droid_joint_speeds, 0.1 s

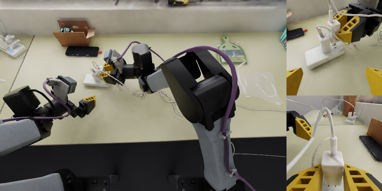R joints 29 134 72 46 -55 -15, 403 162 72, 9 98 -16, 100 -9 3, 25. L joints 28 87 21 26 55 34, 318 225 70, 77 -52 -37, -56 -83 1, 93. Camera 56 4 552, 45 0 -89, 0 -100 0

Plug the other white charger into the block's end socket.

[-0.01, 0.07, -0.01, 0.06, -0.01, 0.00, 1.00, 0.00, 0.00, 0.00, 0.00, 0.00, 0.00, 0.00]
